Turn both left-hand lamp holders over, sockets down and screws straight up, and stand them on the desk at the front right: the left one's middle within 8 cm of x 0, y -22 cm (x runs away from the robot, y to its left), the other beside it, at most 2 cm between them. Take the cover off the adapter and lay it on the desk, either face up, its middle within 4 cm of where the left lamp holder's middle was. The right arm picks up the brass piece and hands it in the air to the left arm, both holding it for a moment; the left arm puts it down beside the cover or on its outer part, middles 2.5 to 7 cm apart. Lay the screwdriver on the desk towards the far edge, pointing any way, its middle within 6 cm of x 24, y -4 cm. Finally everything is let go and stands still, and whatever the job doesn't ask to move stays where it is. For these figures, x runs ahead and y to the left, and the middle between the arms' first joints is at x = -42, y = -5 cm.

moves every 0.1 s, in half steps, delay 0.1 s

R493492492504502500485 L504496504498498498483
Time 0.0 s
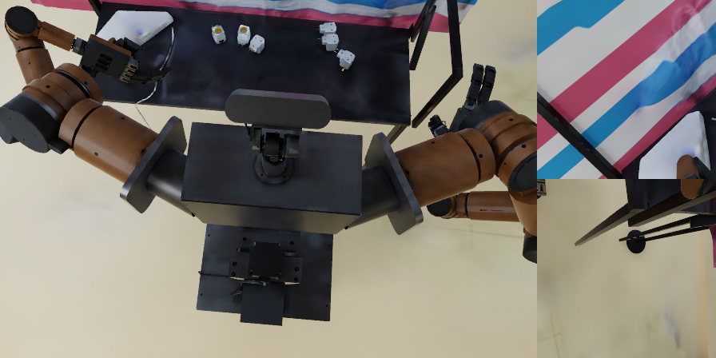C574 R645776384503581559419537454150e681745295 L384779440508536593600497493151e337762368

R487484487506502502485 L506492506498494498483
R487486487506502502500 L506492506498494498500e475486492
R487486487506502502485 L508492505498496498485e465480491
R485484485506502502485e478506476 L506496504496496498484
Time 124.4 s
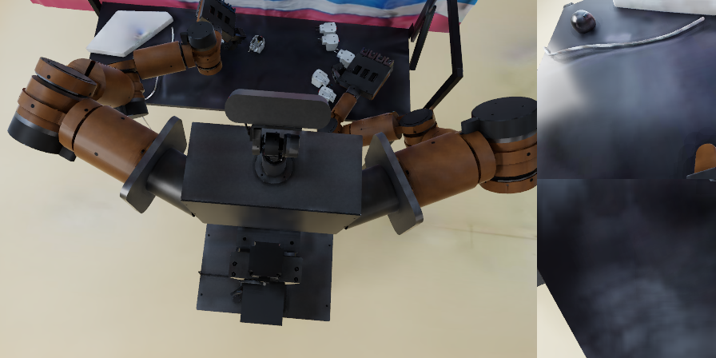C574 R582814435505598518407511466033e609760362 L448813476459591490456490589089e390755399

hold
hold
hold
hold
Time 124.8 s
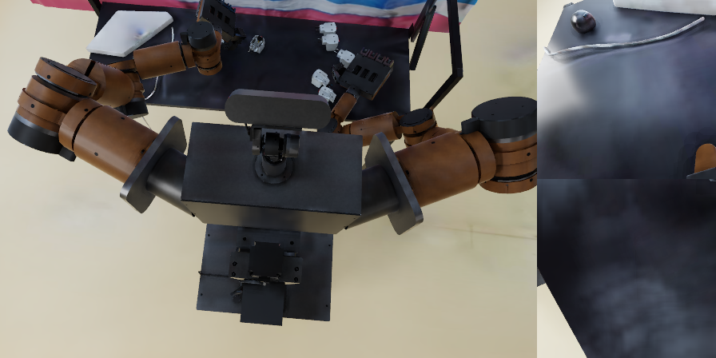C574 R582814435505598518407511466033e610760362 L448813476459591490456490589089e390755399

R502500506500494500500
R505500510500486500500
R509500509500486500500
R509500507500490500500
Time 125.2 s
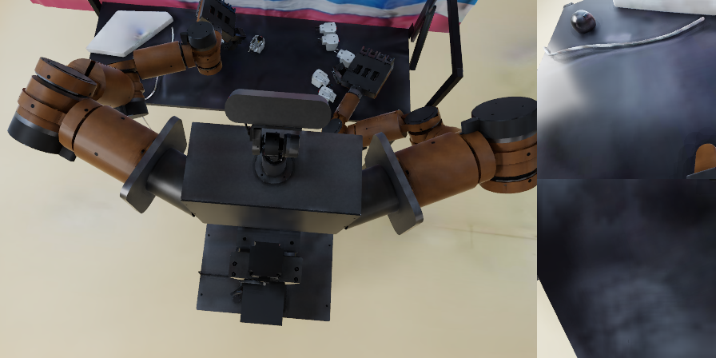C574 R582814436504598518409511460033e614760364 L448813476459591490456490589089e390755399

R504502504
R502502504500494500500
R502502506500490500500
R507502508500492498500
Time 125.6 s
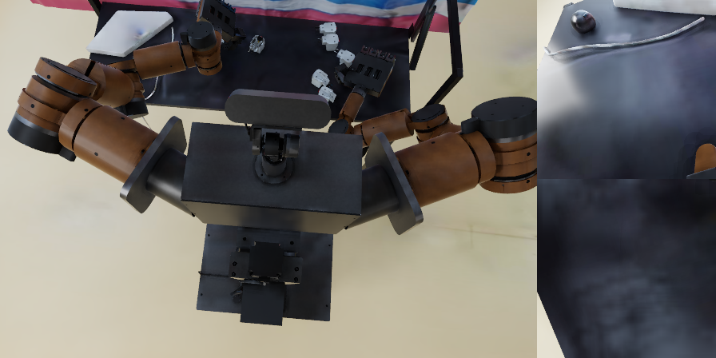C574 R583814437502598519412511454033e619760366 L448813476459591490456490589089e390755399

R504500506500492500500
R502500504500492500500
R504502504
R504502504500496500500
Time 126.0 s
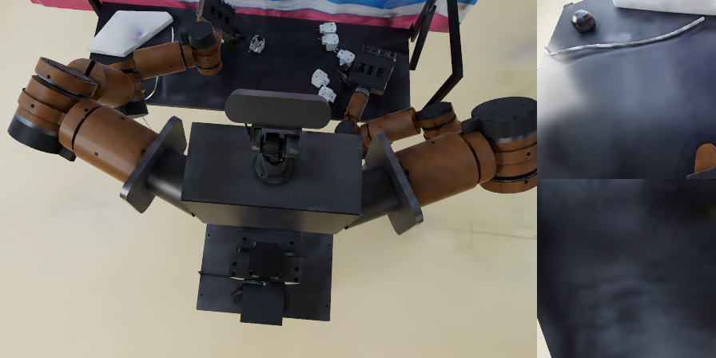C574 R584814439502598519415511449033e624760367 L448813476459591490456490589089e390755399

hold
R502502502
R500504500
R500504500
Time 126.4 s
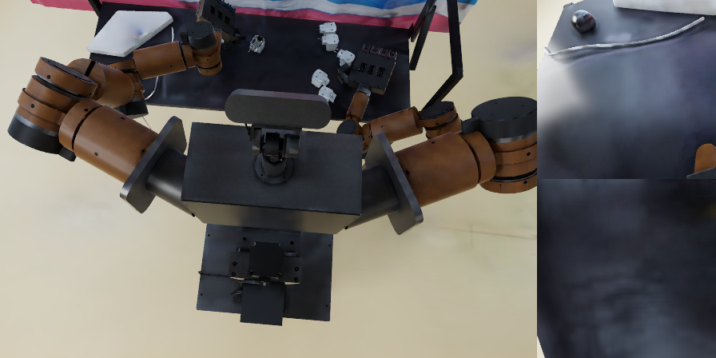C574 R584815439501598519416511448033e625760367 L448813476459591490456490589089e390755399

R500504500
R500504500
hold
R500502498e505506492
